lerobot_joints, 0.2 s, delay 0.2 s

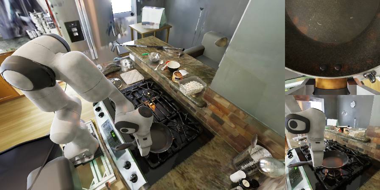R joints -22 -5 -14 -162 -9 148 30, 273 -200 122, -15 3 -99, -22 -98 0, 37. Camera 109 -512 872, 38 60 -71, 85 -53 0
{"j1.pos": -21.7, "j2.pos": -5.3, "j3.pos": -14.4, "j4.pos": -161.8, "j5.pos": -9.4, "j6.pos": 148.0, "j7.pos": 30.0, "grip.pos": 47}

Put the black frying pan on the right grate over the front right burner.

{"j1.pos": -21.5, "j2.pos": 0.6, "j3.pos": -14.3, "j4.pos": -160.8, "j5.pos": -7.7, "j6.pos": 153.9, "j7.pos": 27.2, "grip.pos": 0}
